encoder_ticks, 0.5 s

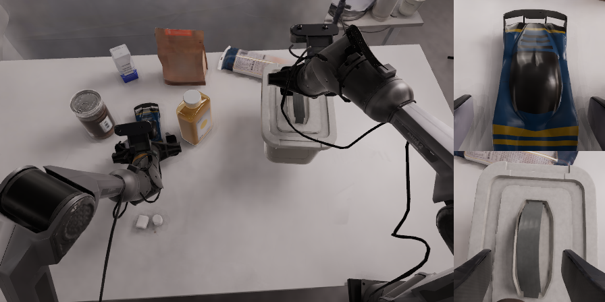R joints 39 100 -85 -17 56 35, 419 -185 218, 51 -4 -86, -10 -100 -1, 57. L joints -32 116 -47 -54 -37 23, 428 178 23, 81 10 -58, 11 -99 -1, 93. Camera -1 9 739, 47 -4 -88, -8 -100 0
2489,3186,1083,1855,2681,2449,57,1689,3372,1511,1432,1630,2314,93

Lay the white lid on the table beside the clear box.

2473,3246,1115,1838,2594,2476,57,1665,3241,1576,1314,1668,2425,95
